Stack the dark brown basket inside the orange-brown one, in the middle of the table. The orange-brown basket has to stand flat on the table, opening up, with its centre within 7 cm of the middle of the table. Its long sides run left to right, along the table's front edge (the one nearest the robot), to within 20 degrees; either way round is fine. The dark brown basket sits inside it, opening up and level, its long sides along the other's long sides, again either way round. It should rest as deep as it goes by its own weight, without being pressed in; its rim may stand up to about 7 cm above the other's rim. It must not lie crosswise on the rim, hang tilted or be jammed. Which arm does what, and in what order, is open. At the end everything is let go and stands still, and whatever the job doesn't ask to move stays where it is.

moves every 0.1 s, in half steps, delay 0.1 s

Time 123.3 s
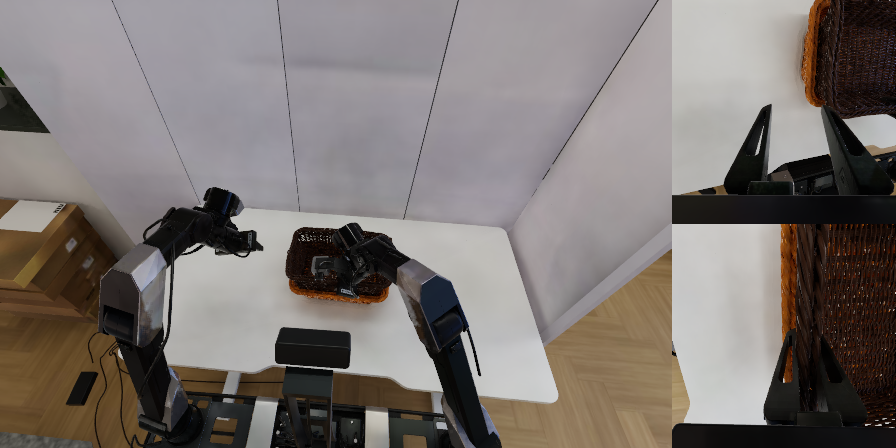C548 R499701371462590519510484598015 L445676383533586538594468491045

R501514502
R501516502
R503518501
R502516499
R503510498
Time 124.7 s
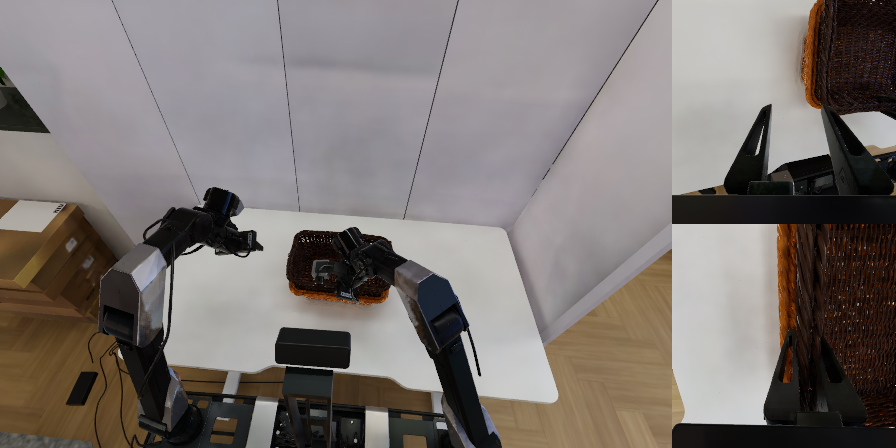C548 R499704372461590520511483598018 L445676383533586538594468491045

R501500497498500501525
R501504497497500499506
R502504499
hold
hold
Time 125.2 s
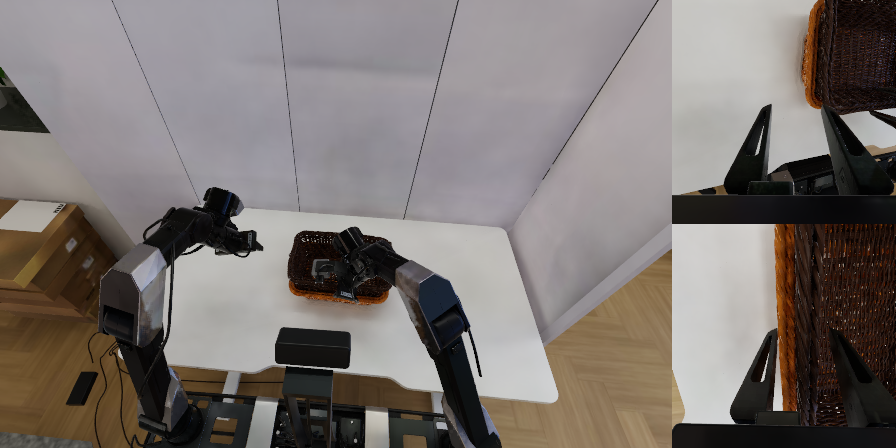C548 R499704372461590520511483598046 L445676383533586538594468491045

R509484496
R516464491
R525436483
R531412481
R530404472
R526408467
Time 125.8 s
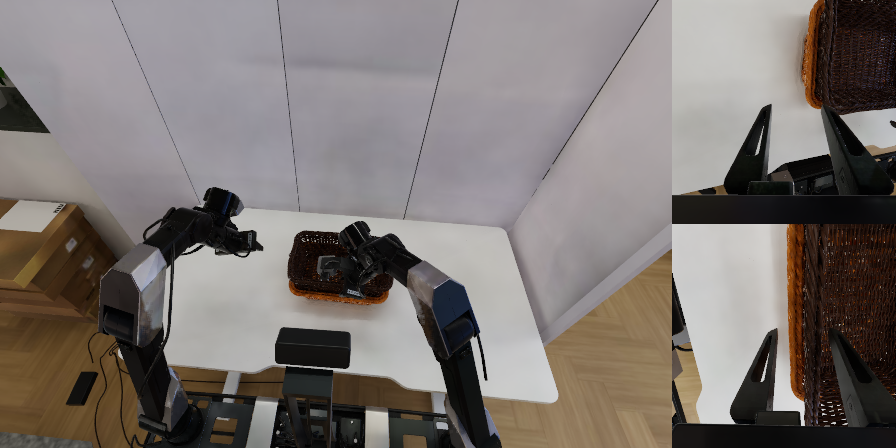C548 R505691366462591518511485598046 L445676383533586538594468491045

R518424466
R513438469
R506466481
R500486493
hold
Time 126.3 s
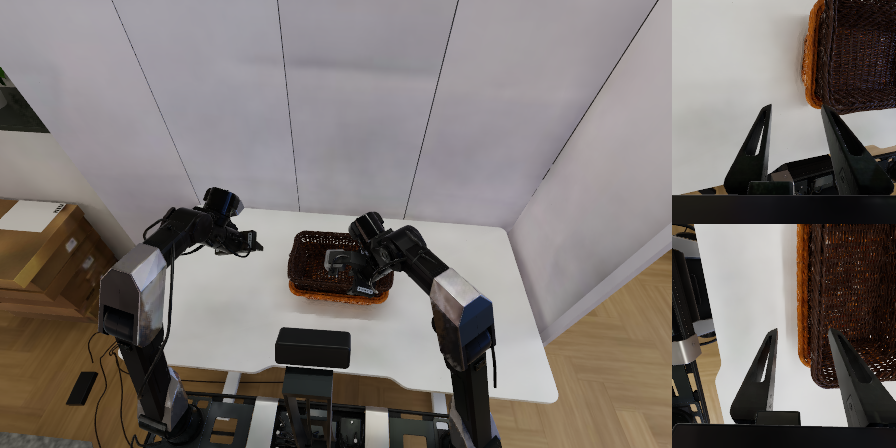C548 R508679360461590520511483598046 L445676383533586538594468491045

hold
hold
hold
hold
hold
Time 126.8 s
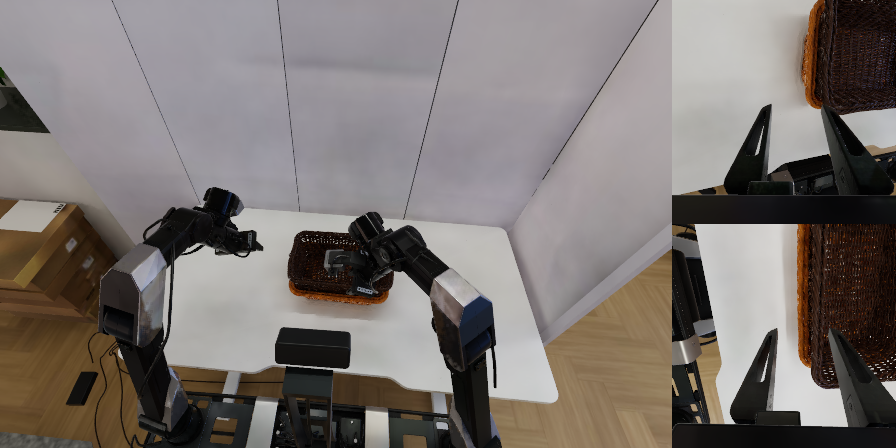C548 R508679360461590520511483598046 L445676383533586538594468491045

hold
hold
hold
hold
hold
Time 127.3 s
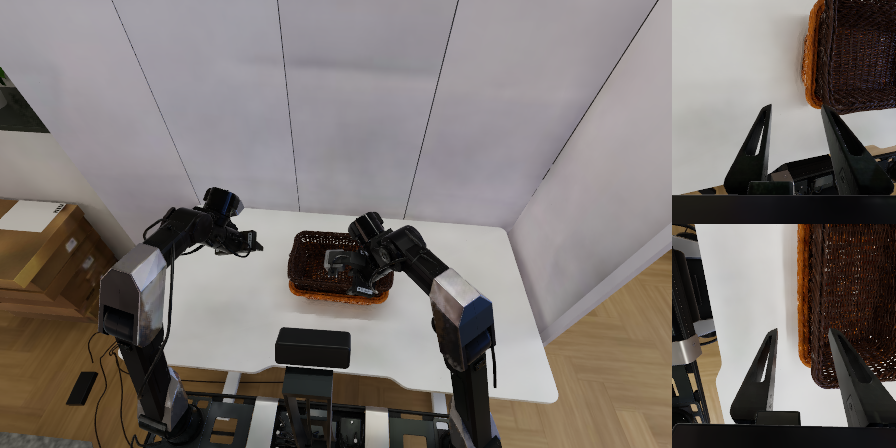C548 R508679360461590520511483598046 L445676383533586538594468491045

hold
hold
hold
hold
hold
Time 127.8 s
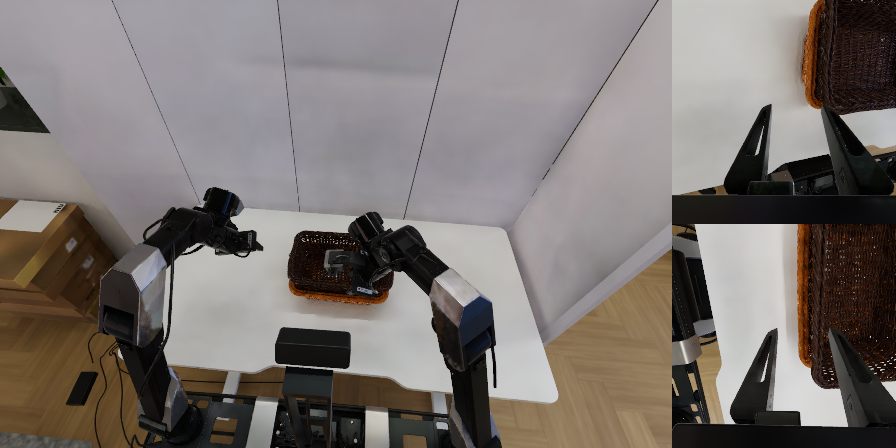C548 R508679360461590520511483598046 L445676383533586538594468491045

done
